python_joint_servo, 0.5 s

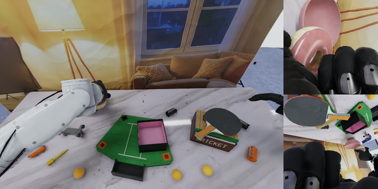R joints -111 -17 111 -84 3 -54 34, 403 -414 278, -9 49 -87, -98 -17 0, 94, tips -97 -72 184, -93 -206 198, -50 -116 104, -25 -109 113, -14 -106 107. L joints 47 -56 -39 -91 94 -29 -53, 588 226 197, 25 60 -76, 92 -39 0, 70, tips -41 90 215, -28 177 219, -23 116 122, -2 110 119, 11 106 111. Camera 164 -9 619, 72 1 -69, 0 -100 -2
right.servo_j([-1.931, -0.290, 1.933, -1.469, 0.045, -0.948, 0.599])
right.gripper.move(0.094)
right.move_thumb(-0.097, -0.072, 0.184)
right.move_index(-0.093, -0.206, 0.198)
right.move_middle(-0.050, -0.116, 0.104)
right.move_ring(-0.025, -0.109, 0.113)
right.move_little(-0.014, -0.106, 0.107)
left.servo_j([0.827, -0.982, -0.673, -1.587, 1.634, -0.499, -0.917])
left.gripper.move(0.070)
left.move_thumb(-0.041, 0.090, 0.215)
left.move_index(-0.028, 0.177, 0.219)
left.move_middle(-0.023, 0.116, 0.122)
left.move_ring(-0.002, 0.110, 0.119)
left.move_little(0.011, 0.106, 0.111)

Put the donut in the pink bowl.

left.servo_j([0.736, -0.958, -0.665, -1.395, 1.684, -0.553, -0.665])
left.gripper.move(0.027)
